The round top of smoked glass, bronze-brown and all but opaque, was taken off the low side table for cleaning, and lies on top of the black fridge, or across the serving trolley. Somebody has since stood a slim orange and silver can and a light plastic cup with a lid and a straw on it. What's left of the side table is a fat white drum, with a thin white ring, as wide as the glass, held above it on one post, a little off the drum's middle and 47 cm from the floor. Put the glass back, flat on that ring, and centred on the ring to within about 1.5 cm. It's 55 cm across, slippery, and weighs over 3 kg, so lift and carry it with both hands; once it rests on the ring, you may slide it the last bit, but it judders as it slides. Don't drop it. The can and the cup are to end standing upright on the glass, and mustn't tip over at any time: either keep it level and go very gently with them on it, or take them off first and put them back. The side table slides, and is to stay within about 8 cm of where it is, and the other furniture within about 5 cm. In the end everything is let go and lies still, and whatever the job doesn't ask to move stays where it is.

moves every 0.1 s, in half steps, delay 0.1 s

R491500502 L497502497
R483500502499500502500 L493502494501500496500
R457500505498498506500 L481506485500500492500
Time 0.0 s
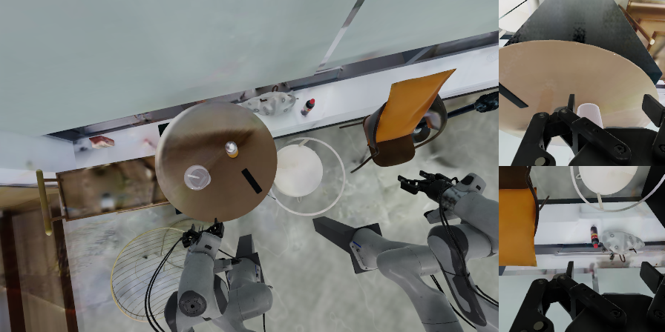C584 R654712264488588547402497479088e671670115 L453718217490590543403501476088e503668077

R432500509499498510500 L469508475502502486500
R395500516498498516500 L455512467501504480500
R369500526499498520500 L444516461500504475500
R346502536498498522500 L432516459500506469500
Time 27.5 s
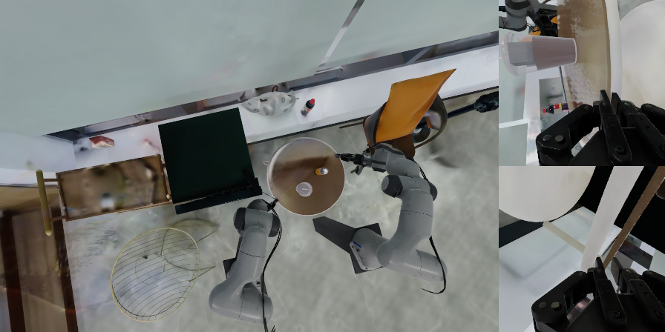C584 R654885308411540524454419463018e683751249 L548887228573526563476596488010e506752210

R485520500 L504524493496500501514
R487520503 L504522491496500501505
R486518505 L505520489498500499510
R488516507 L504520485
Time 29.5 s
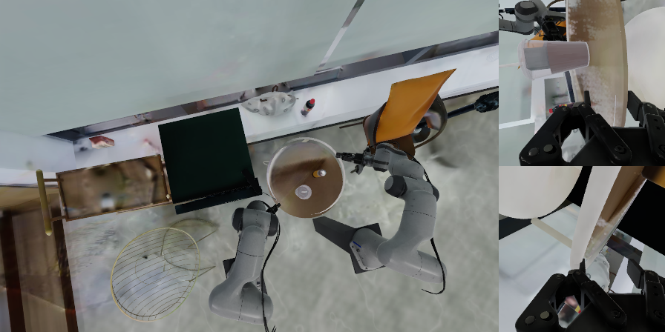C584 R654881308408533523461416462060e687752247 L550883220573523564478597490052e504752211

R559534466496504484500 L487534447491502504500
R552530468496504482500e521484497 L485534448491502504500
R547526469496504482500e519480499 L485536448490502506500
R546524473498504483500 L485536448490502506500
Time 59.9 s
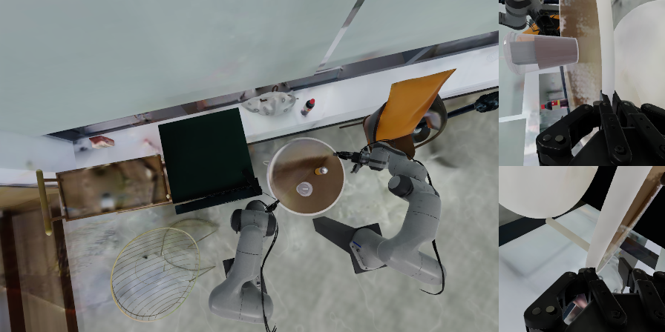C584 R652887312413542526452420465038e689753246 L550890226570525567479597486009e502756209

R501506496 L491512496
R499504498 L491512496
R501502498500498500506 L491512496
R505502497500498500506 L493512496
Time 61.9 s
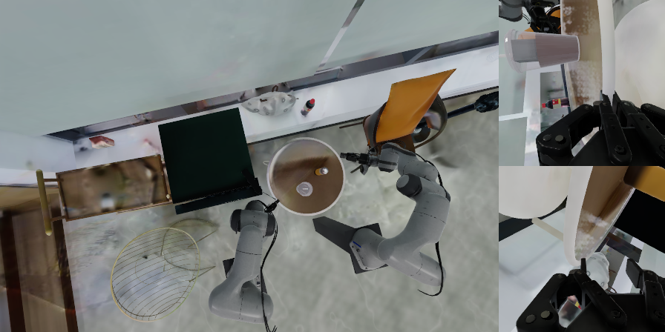C584 R658876307409534522460416465057e695745246 L550890227570524567480597487009e502757209

R531544477501504480500 L494512492
R532542481501504480500 L494512492
R527538491501504482500 L494512492
R522530502500504485500 L494512492
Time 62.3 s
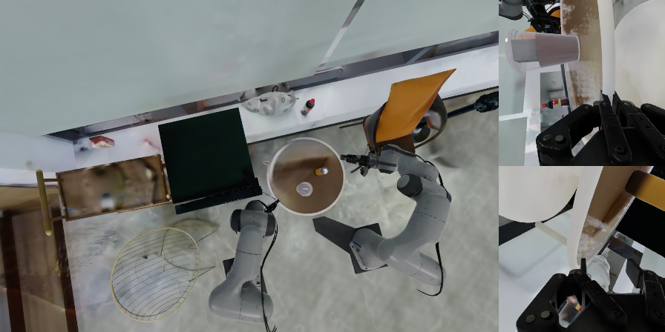C584 R660878304410537522458417464057e695745246 L550890227570524567480597487009e502757209

R519520507499504487500 L494512492
R514514510498504491500 L494512492
R506508508499504496500 L494512492
R500504506 L494512492
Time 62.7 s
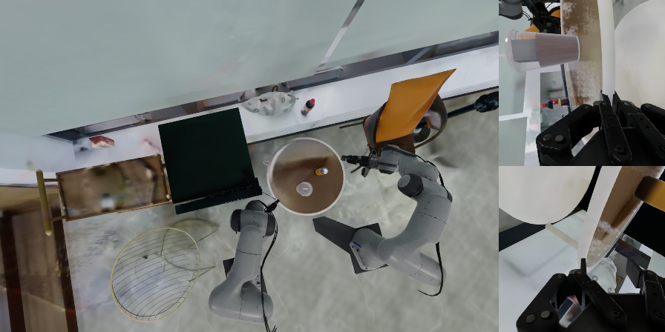C584 R663881304412542523452420464057e696744246 L550890227570524567480597487009e502757209

R497504505 L494512492
R497502505 L494512492
R497502503 L494512492
L494512492
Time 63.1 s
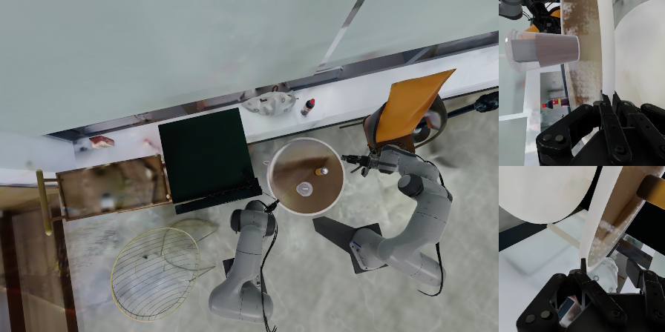C584 R662881304412542524452420464057e696744246 L550890227570524567480597487009e502757209

L494512492
L494512492
L494512492
L494512492
L494512492
L494512492
L494512492
L494512492
L494512492497500503540
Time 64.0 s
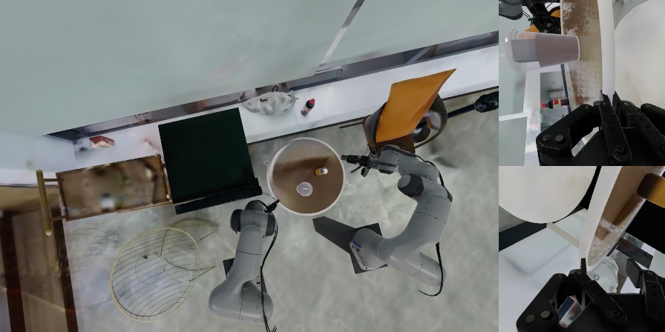C584 R662881304412542524452420465057e696744246 L550890227570524567480597487009e501757209

L494512492497500503540
L494510492498500501540
L500502492498500499540
L506496491499502498533
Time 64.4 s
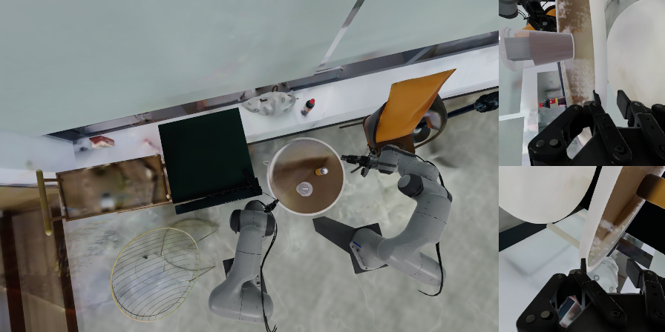C584 R662881304412542524452420465057e696744246 L548893227569526567478596486039e501758209

L510492492499502498523
L512490495499502498513
L512490495
L509490496
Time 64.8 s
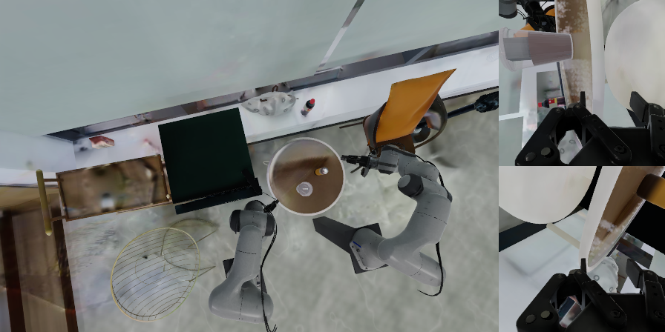C584 R662881304412542524452420465057e696744246 L548893226569526567478596486062e501758209

L505492495
L503492497
L503492497
L501492498
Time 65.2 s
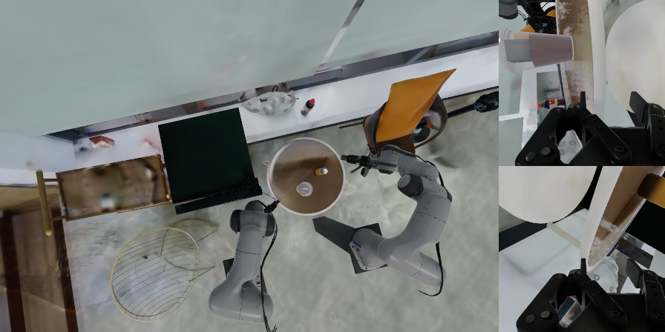C584 R662881304412542524452420465057e696744246 L549893226570526567478596485062e501758209

L500492500
L499494502
L498496501
hold
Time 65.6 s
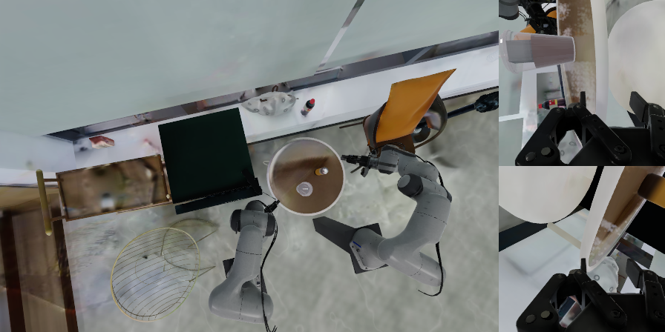C584 R662882304412542524452420465057e696744246 L549892226570526566478596485062e502757209

hold
hold
hold
hold
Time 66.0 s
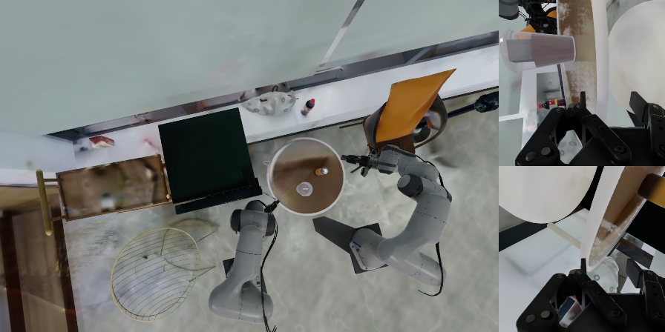C584 R662882304412542524452420465057e696744246 L549892226570526566479597485062e502757209

hold
L499500496
L498502491
L495500480
L494498469502502501500
L494496461
L494496459
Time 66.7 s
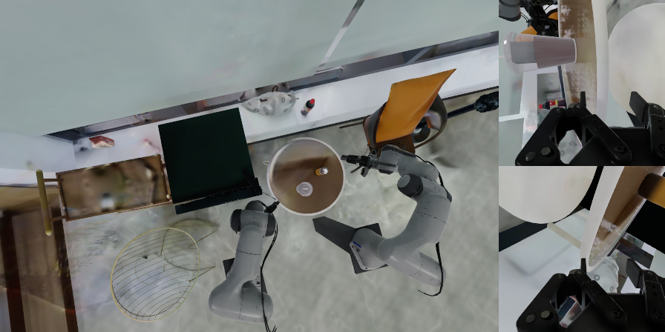C584 R662882304412542524452420465057e696744246 L548891223571526566479597485062e502757209

L495498465
L497498470503502503500
L498498475
L498498477505502503500
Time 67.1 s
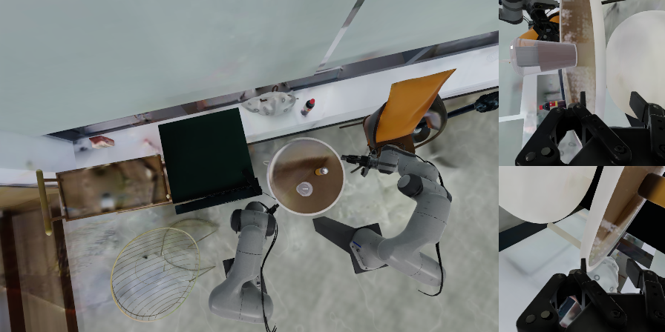C584 R662882304412542524452420465057e696744246 L548890218572526565480597484062e502757209

L497496479505502503500
L499498481505502503500
L500498484505502503500
L502498486505502503500
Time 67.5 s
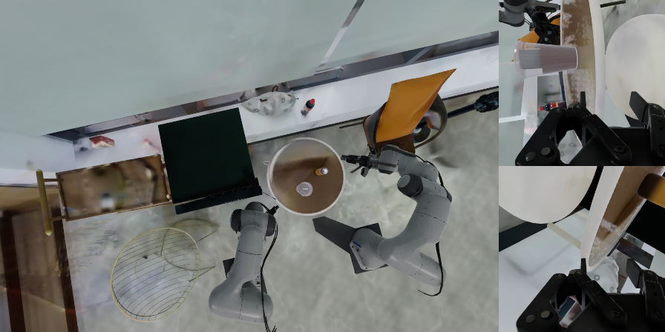C584 R662882304412542524452420465057e696744246 L547889216572526564480597484062e502757209

L501498488505502503500
L502500492505500503500
L502500494505500503500
L501502496505500503500
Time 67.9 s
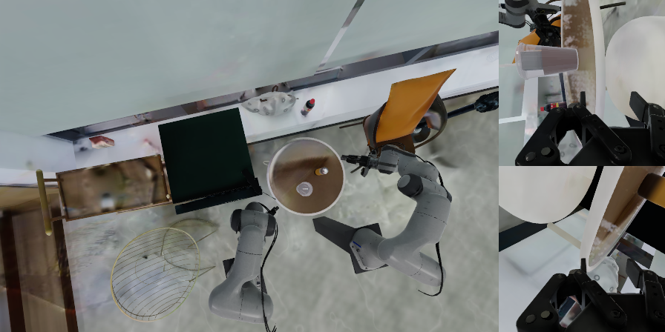C584 R662882304412542524452420465057e696744246 L547888215572526564480597484062e502757209

L501502496505500505500
L501502496505500505500
hold
hold
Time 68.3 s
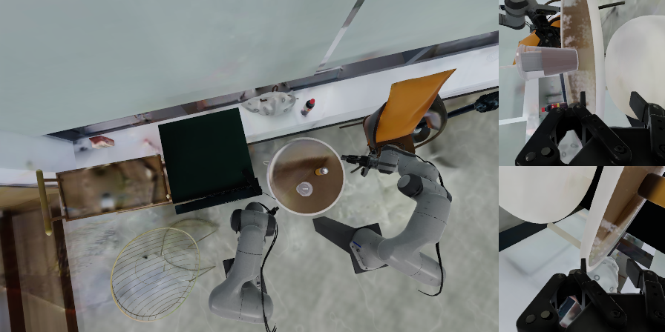C584 R662882304412542524452420465057e696744246 L547889214572526564478597486062e502757209

hold
hold
hold
hold
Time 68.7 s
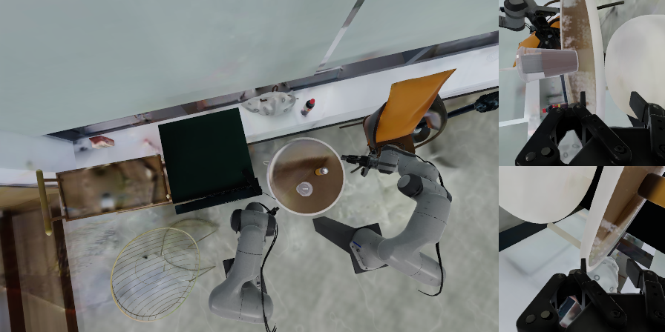C584 R662882304412542524452420465057e696744246 L548888214572526564478597486062e502757209

L498502501
L497504503
L497504503
L497502503
L497502503
L497502503
L499502504
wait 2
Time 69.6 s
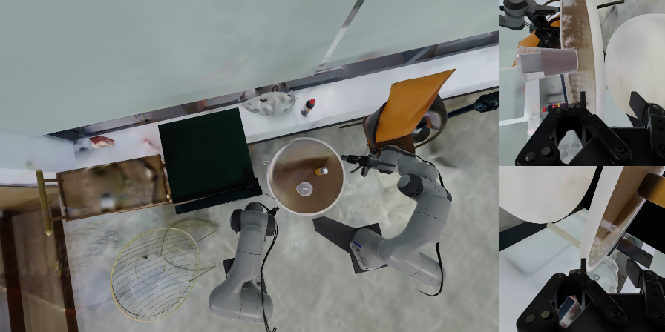C584 R662882304412542524452420465057e696744246 L547888214572526565478597486062e502757209

hold
hold
hold
hold
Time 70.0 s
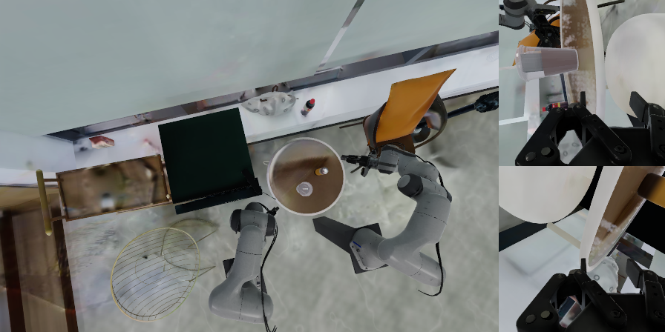C584 R662882304412542524452420465057e696744246 L547888214572526565478597486062e501757209

done
